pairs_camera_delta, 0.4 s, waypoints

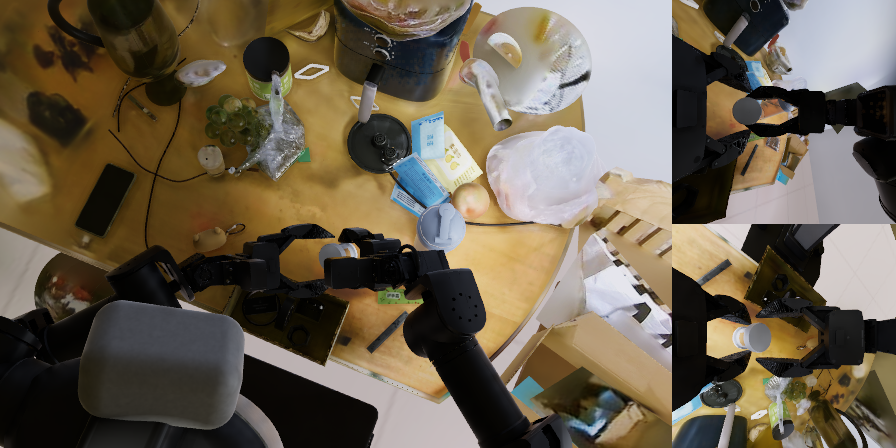R 13 59 1291, -45 -5 89, -4 -100 -7, 50. L -5 61 1267, 90 -7 42, 4 100 7, 72. Camera 1410, 0 -26 -97

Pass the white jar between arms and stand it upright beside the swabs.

R: position x=+0 y=+0 z=-1 rotation rx=+0.1 ry=-0.1 rz=+0.2 grip=-41 | L: position x=-11 y=+0 z=-6 rotation rx=-0.1 ry=+0.0 rz=+0.0 grip=+2
